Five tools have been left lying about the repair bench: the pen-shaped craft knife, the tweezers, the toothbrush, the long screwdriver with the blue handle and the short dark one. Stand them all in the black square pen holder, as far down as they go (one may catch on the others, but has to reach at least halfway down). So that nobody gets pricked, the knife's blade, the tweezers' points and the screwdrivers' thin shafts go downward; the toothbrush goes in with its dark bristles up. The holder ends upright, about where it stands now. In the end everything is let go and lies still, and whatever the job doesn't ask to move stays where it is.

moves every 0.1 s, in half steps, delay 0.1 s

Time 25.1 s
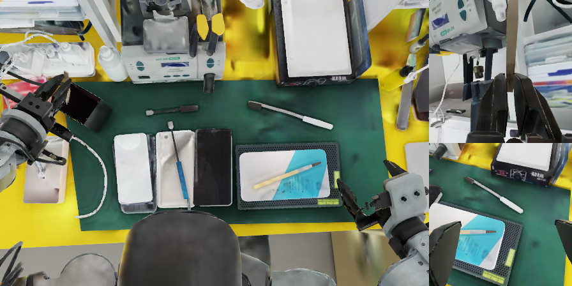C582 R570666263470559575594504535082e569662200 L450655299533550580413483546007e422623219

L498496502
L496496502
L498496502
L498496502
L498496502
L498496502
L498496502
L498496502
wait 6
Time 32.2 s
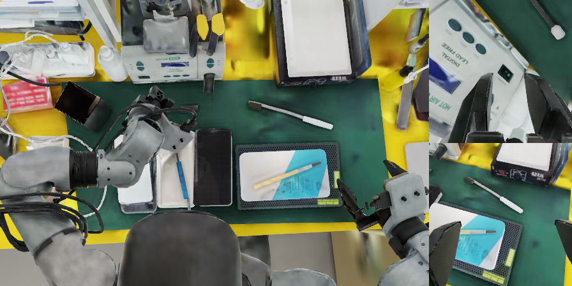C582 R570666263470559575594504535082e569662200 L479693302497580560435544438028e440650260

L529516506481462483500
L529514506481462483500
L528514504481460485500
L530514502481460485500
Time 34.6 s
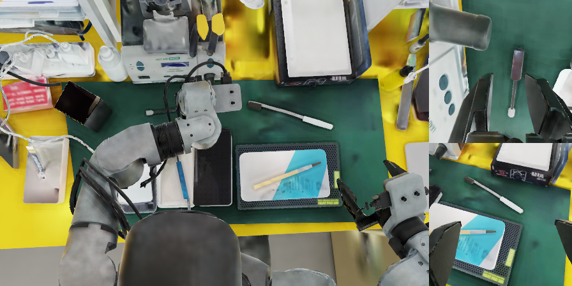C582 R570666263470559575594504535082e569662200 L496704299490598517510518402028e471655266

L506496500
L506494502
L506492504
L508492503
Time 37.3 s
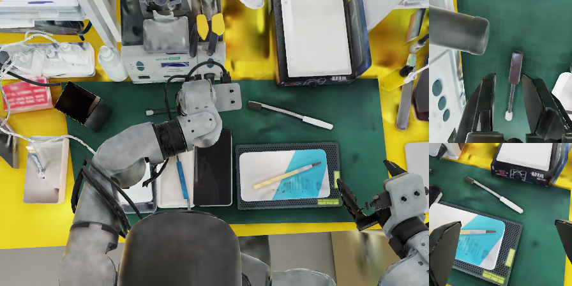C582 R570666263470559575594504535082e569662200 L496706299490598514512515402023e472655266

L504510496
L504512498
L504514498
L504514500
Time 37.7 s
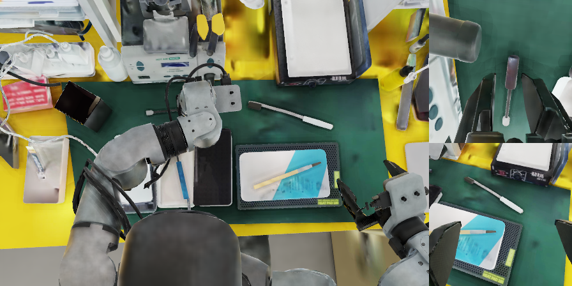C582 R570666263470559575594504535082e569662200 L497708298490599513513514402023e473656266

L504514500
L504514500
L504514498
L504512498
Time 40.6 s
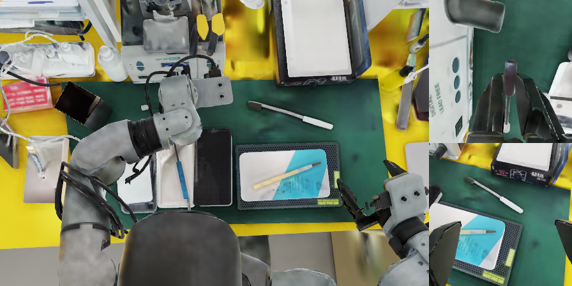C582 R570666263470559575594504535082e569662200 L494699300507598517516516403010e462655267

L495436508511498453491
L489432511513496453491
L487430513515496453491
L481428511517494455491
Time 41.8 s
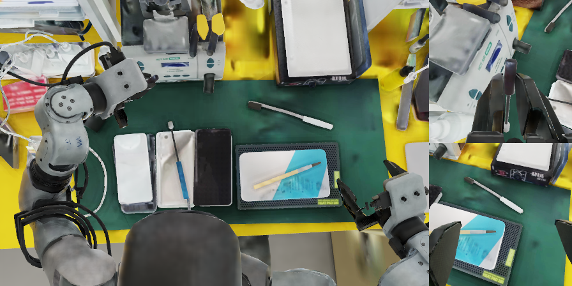C582 R570666263470559575594504535082e569662200 L480668302567561543543515411010e438664251

L443434490523484462491
L437442487521482462491
L433448483521482462491
L424458477519480465491e492524446
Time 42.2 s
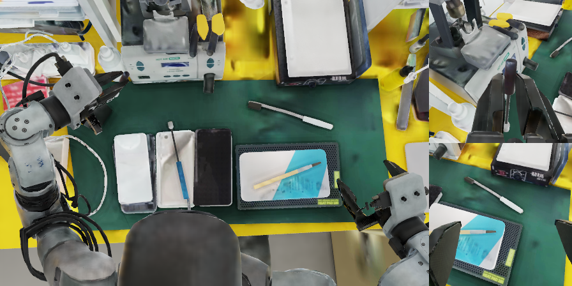C582 R570666263470559575594504535082e569662200 L470659300573538557556513418010e437670243

L424468475518480469491e492522446
L446476480513486479491
L457482485513486483491
L461494483507488485491
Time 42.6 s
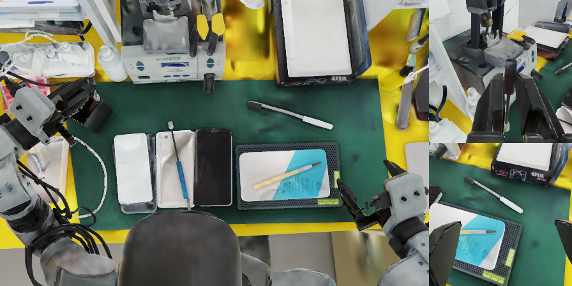C582 R570666263470559575594504535082e569662200 L459655297571520567567508426010e437674236

L461498483507490485491
L467496484507492489491
L473498486505494492491e494502472
L485498489502496496491e488498475
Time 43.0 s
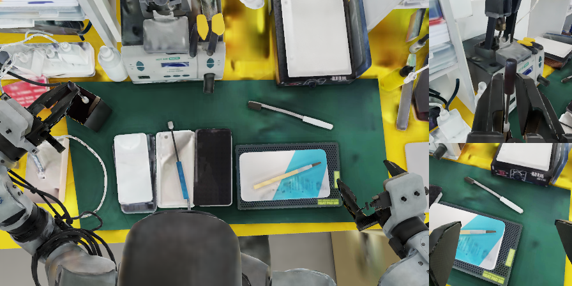C582 R570666263470559575594504535082e569662200 L453655295567511573573505432010e439676232

L489498493502498496491
L489498493502498496491
L487500491502496496491
L487502491
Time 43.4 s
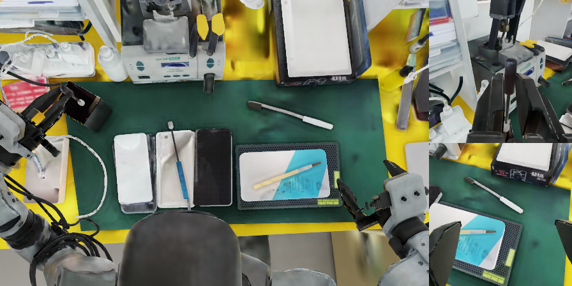C582 R570666263470559575594504535082e569662200 L450654293566509575575503434010e438676229

L489502491502498496491
L487502491502498496491
L491502493
L498500494e491496485
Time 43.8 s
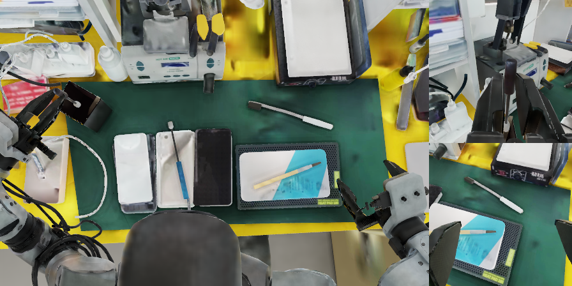C582 R570666263470559575594504535082e569662200 L448655293564506577577501436010e439677228

L502500496e491496485
L502500496
L504500498
hold
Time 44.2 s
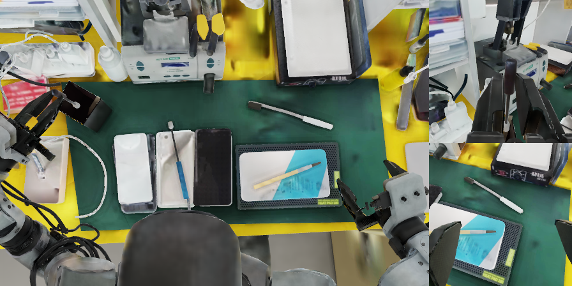C582 R570666263470559575594504535082e569662200 L448654292564505577577501436010e438677227

L502502498
L502502498
L502502496
L502502496
L502502496
L502500498
L502500498
L502502496
L504502496
L504500496
L504500498
L502502498
L502502498
L502502498
L504500496
L504500496
L502500496
L502502498
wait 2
L502500496
L504500496
L504500498
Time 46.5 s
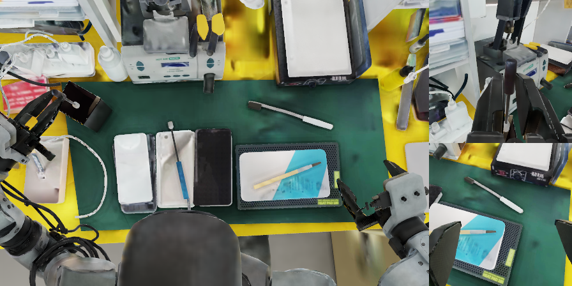C582 R570666263470559575594504535082e569662200 L447655292564506577577501436010e438677226

L502500498
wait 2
L501510492
L503518484
L503542488
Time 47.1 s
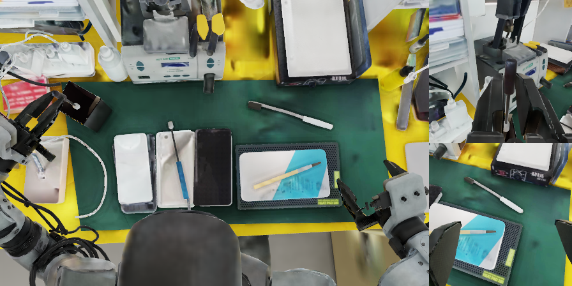C582 R570666263470559575594504535082e569662200 L447656292564506577577501436010e439677225

L501562492
L500576498
L498560500
L500552500
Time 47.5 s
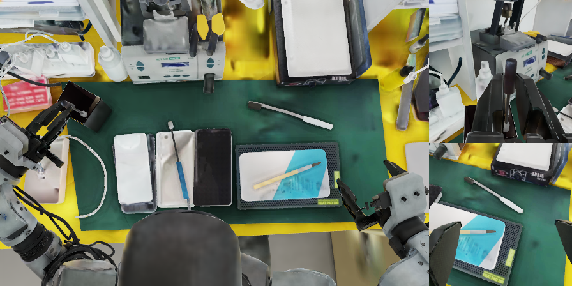C582 R570666263470559575594504535082e569662200 L448666290564505577577500436010e443680221

L500548500e506502477
L502548498e504500478
L502536498
L504524500
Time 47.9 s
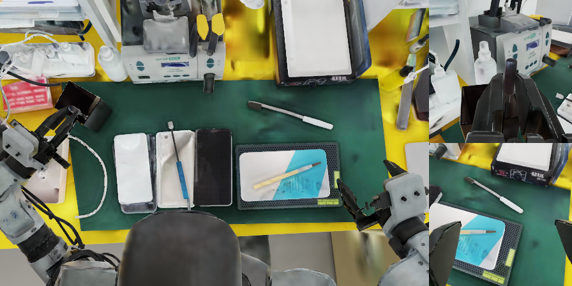C582 R570666263470559575594504535082e569662200 L448674290564507576576501436010e445681218

L502522498
L500522498
L500520498
L502518498e495496488
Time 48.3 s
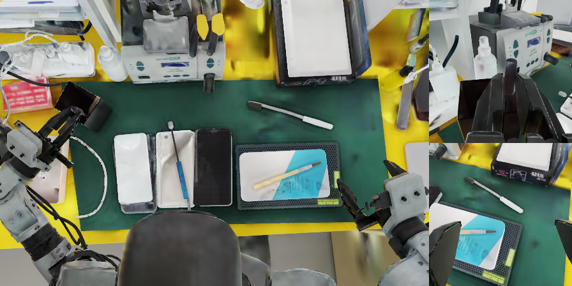C582 R570666263470559575594504535082e569662200 L448678291564505577577501436010e446681218

L502516498e493496486
L502514498
L502506498
L500504498502500500516
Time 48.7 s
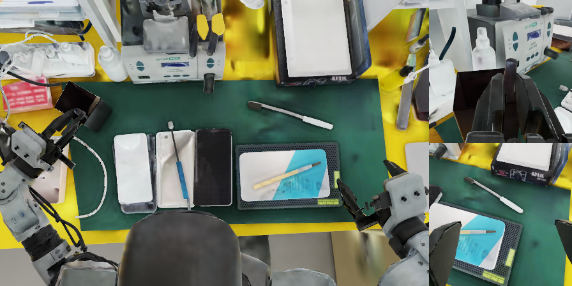C582 R570666263470559575594504535082e569662200 L448681290565507576576501435010e445681217

L500502498502500500516
L500500498500500500512
L502500498
L502500496
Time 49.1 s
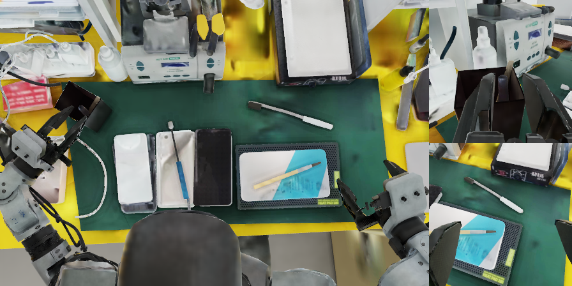C582 R570666263470559575594504535082e569662200 L448681290564506576576502435024e445681217

hold
hold
hold
hold
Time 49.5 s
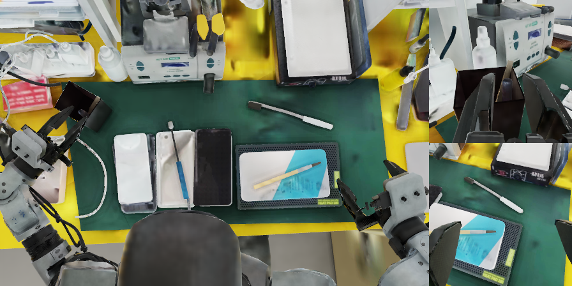C582 R570666263470559575594504535082e569662200 L448681290564507576576502435024e445681216

hold
hold
hold
hold
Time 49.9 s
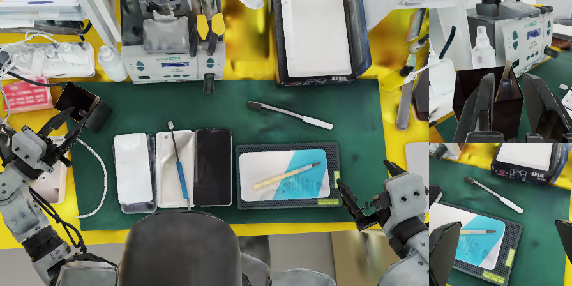C582 R570666263470559575594504535082e569662200 L448681290565507576576502435024e445681216

L485490483
L469480466
L493460462492506501500
L526444468484514499500
L561450482480518499500
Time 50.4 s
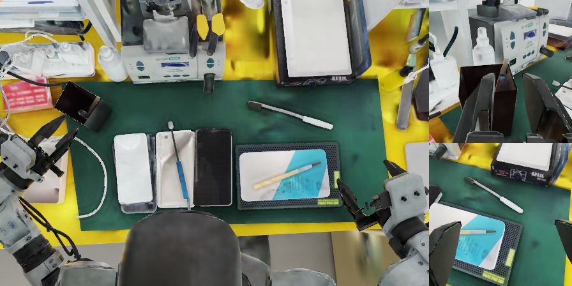C582 R570666263470559575594504535082e569662200 L446677285566509575575499434024e443679213

L574466491478518502500e474482498
L576482497480516501500e478488508
L580494496480516503500
L582500496482514503500
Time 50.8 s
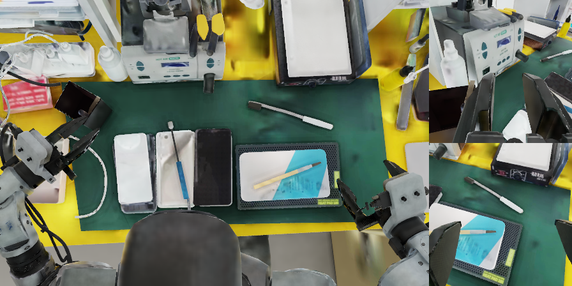C582 R570666263470559575594504535082e569662200 L458671283573518566568492427024e438676212

L586502496482516505500
L558504496486510505500
L556510494488510505505
L564514493488510507505
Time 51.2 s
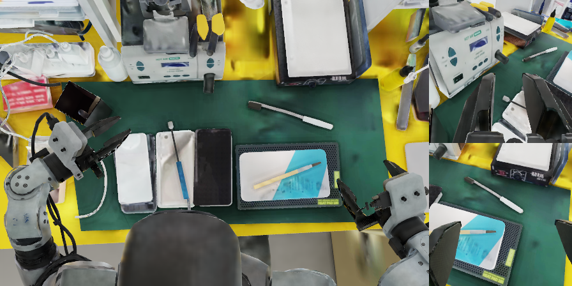C582 R570666263470559575594504535082e569662200 L471670283578525558562487422025e438677217

L580514492489514509500
L556514492490510507500
L555520490490508507500
L561522490490508507500
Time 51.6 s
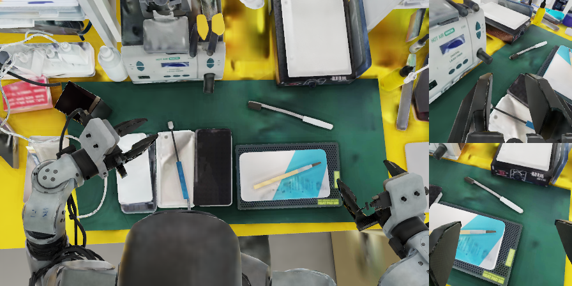C582 R570666263470559575594504535082e569662200 L483672282580531551557485419029e439678223

L577522486491512509500
L553520488493510509500e506500524
L553524484495510508500e503500520
L561526482495510508500
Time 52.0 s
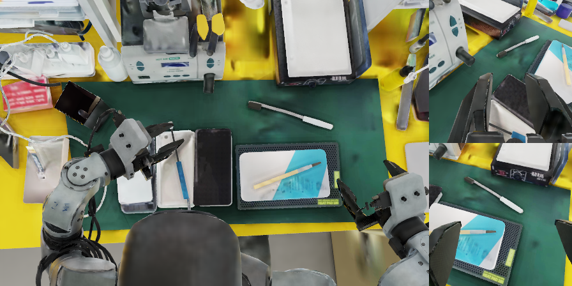C582 R570666263470559575594504535082e569662200 L493675279582537545553484417029e443679228

L577524482497512508500
L553520486497508508500
L549526484499508512500
L555528482499508514500e518500525
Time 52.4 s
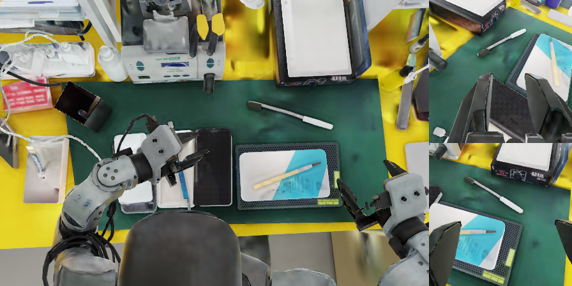C582 R570666263470559575594504535082e569662200 L505679276583541538547484413029e447681232

L569530477501510514500e526500530
L574534469499512514500
L574534467501512514500
L572534469503512516500
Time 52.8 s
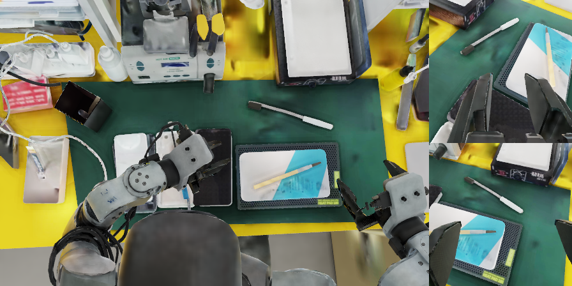C582 R570666263470559575594504535082e569662200 L516684271582547533543488410029e452681235

L562538471505508518500
L556534472505506516500
L546528477505506516500e527498516
L539522481505504514500e521496519
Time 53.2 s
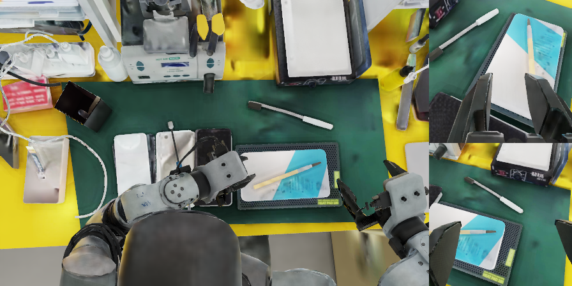C582 R570666263470559575594504535082e569662200 L527689265579554529539493408029e459682237

L533518482503506508500
L523510486
L520506493504502502500
L520502495506502504500
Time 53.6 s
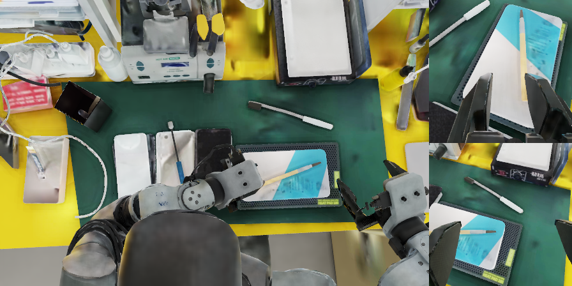C582 R570666263470559575594504535082e569662200 L531693262577558527536496407029e462682239

L520502495506502504500
L514502499506500504500
L512504499504500504500
L512502499504500504500e505494514
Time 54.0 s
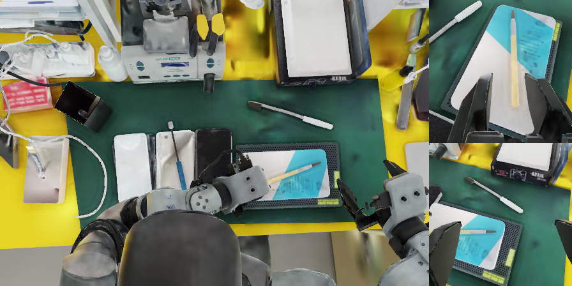C582 R570666263470559575594504535082e569662200 L534693260577558527535497406029e464682239

L514504499504500504500e505494516
L514502493
L510500497
L508494499
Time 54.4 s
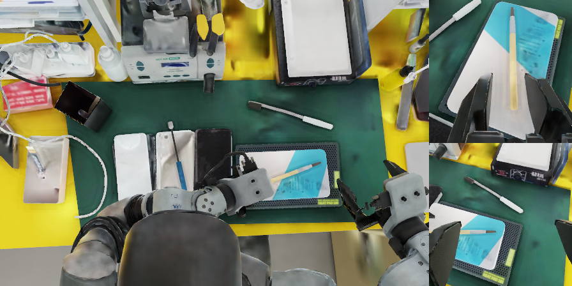C582 R570666263470559575594504535082e569662200 L535694260575560528535500406029e465681240

L506494502
L504494502
L504496502
L504496504
L504496504
L504496504
L504496504
L504496504
L502496504
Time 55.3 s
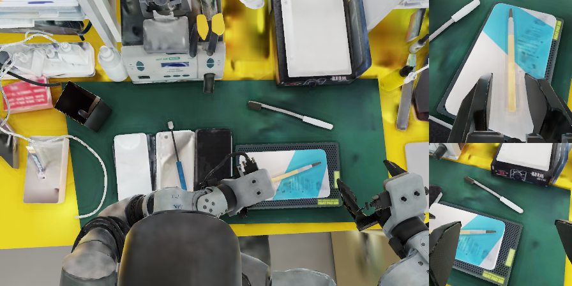C582 R570666263470559575594504535082e569662200 L536694260575560528535500406029e465681240

L502496502
L502496502
L502498502
hold
hold
L500498504
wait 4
L500504500
L502508498
L502512496
L502514494
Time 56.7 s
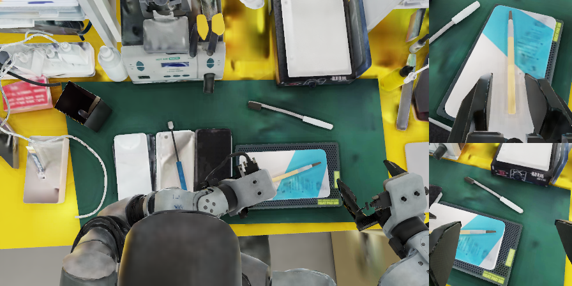C582 R570666263470559575594504535082e569662200 L536694260576559528535500406029e465681241

L501514492
L501514492
L502512494
L500514496
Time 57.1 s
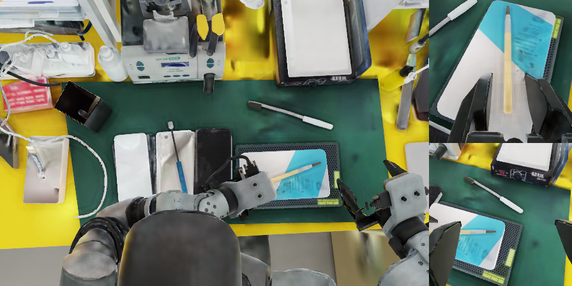C582 R570666263470559575594504535082e569662200 L537696259576559528535500406029e464682240

L500514498
L500516498
L502514498
L500516498
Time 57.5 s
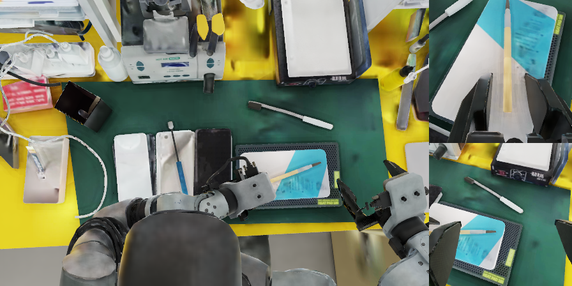C582 R570666263470559575594504535082e569662200 L537699258576559528535500406029e463682240

L500516498
L500516498
L500514498
L498516498
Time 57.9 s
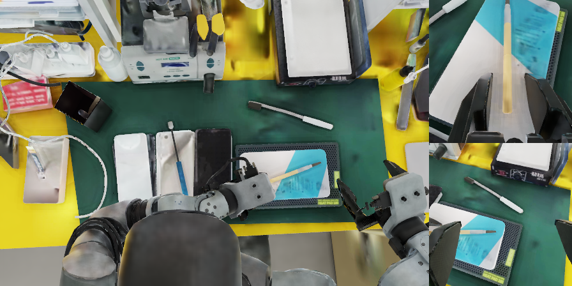C582 R570666263470559575594504535082e569662200 L537700258576558528535500406029e462682239

L496520498
L494522498
L492526497500500506500
L500500500500500500500
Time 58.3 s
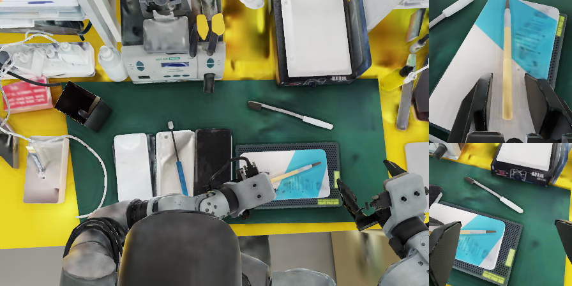C582 R570666263470559575594504535082e569662200 L538700259578556529535500406029e461682239

L500500500
L496506498
L496506500
L496504500
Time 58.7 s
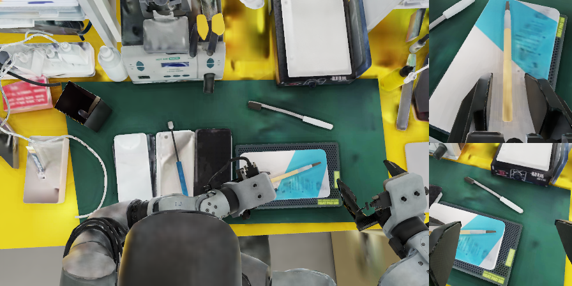C582 R570666263470559575594504535082e569662200 L538700259578555529535500406029e461682239

L496504498
L496504500500500502470
L496504500500500502470
L496504500500500502484
L496504498500500502493
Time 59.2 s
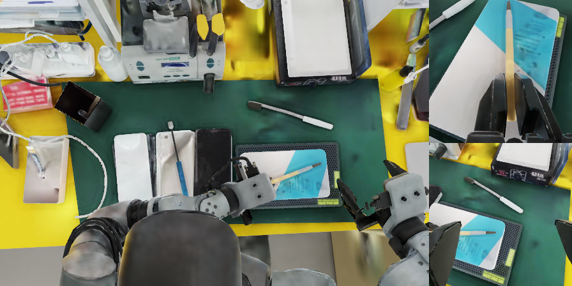C582 R570666263470559575594504535082e569662200 L538700259578555529535500406007e461682239

L496504500500500502493
L496504500500500502493
L496504498
L496504498
L496504498
L498504498
L498504498
L498504498
L498504498
L498504498
L498504498
L498504498
L498504498
L498504498
L498504498
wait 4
L494482504502504500493
L491460509504508500493
L474454528514518503493
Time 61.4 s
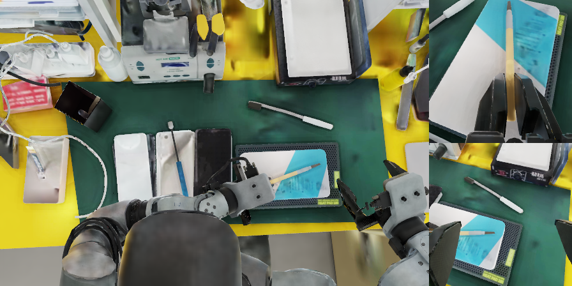C582 R570666263470559575594504535082e569662200 L537700259577557529534502406007e460681240

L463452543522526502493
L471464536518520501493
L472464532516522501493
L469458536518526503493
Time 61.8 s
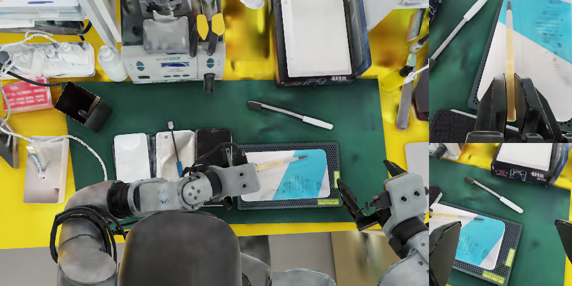C582 R570666263470559575594504535082e569662200 L530696265577559525521513403007e454675248

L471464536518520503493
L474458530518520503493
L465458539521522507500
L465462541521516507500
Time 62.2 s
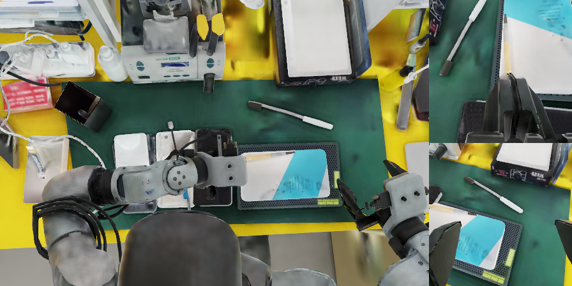C582 R570666263470559575594504535082e569662200 L522692271576562520507523403000e447668254

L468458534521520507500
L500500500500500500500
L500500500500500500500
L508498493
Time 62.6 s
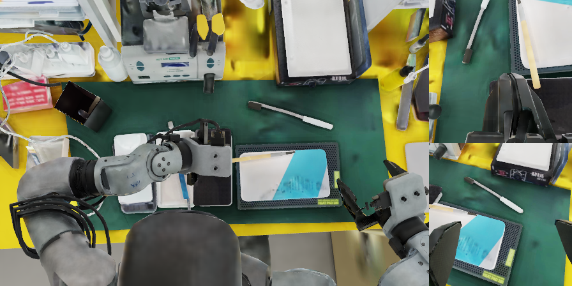C582 R570666263470559575594504535082e569662200 L517691274573566518499528404000e441661256

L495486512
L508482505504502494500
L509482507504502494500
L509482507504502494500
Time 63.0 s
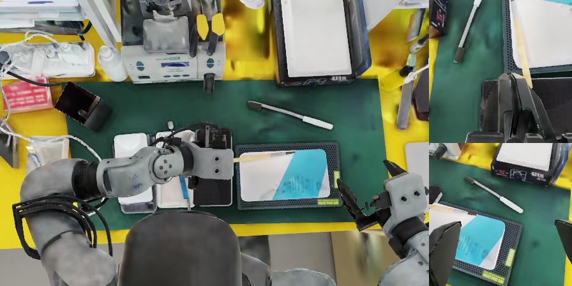C582 R570666263470559575594504535082e569662200 L516692273572567518499527404000e442662255

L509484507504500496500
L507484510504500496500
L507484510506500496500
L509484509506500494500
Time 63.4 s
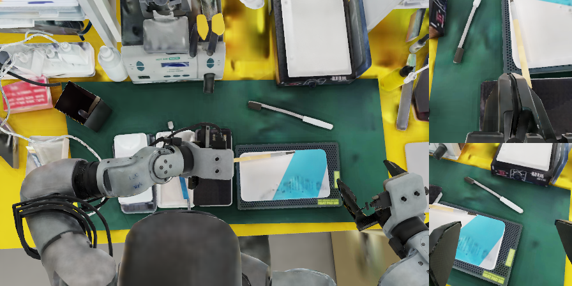C582 R570666263470559575594504535082e569662200 L516692273572567517498526404000e442662255

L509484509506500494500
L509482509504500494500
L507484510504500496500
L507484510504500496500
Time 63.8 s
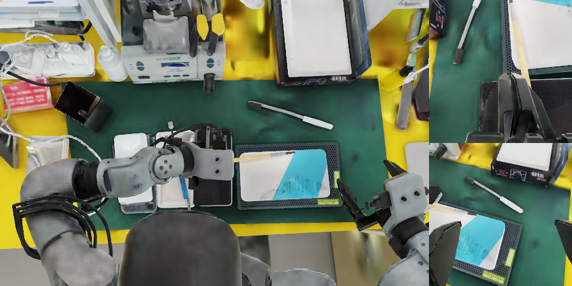C582 R570666263470559575594504535082e569662200 L517692273572567517498526404000e441662255

L500480506498500494514
L496476502489498493508
L494468498477494492510
L493464492470492494500
L497468490468488500510
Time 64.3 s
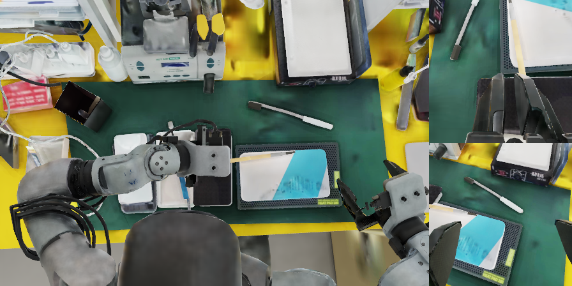C582 R570666263470559575594504535082e569662200 L515691272572568513501518402011e441661255

L505472490470486504507
L516484497479486514510
L518496503484486523507
L517506509492488525511
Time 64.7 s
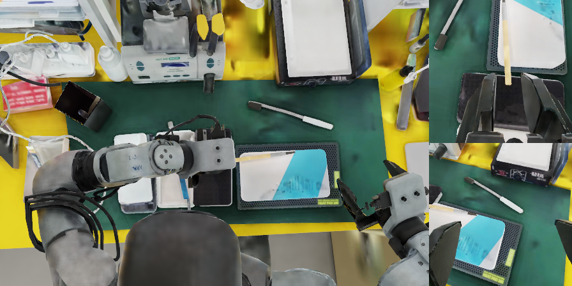C582 R570666263470559575594504535082e569662200 L516689269567574505507501400023e447662258

L511510511496490522508e546484527
L509508515501492518500e528476522
L515502509499496512500
L516502505499496508500
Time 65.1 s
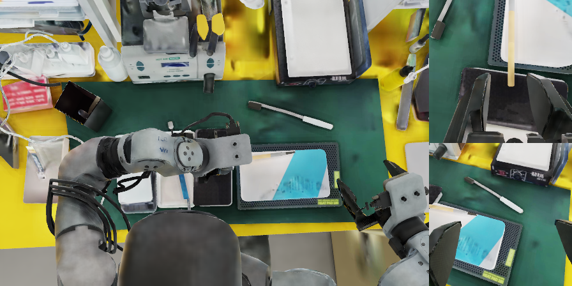C582 R570666263470559575594504535082e569662200 L517692271555583507512500401033e456661263

L512496505
L511496507502498502500e503474514
L515494509502500504500e505468518
L519496509502498504500
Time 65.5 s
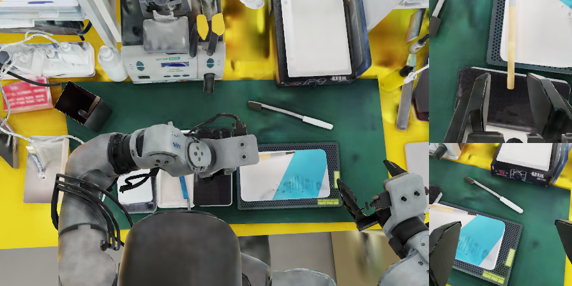C582 R570666263470559575594504535082e569662200 L518693271549587507513501401033e459659264

L516496503
L514490503
L514484505
L512484505
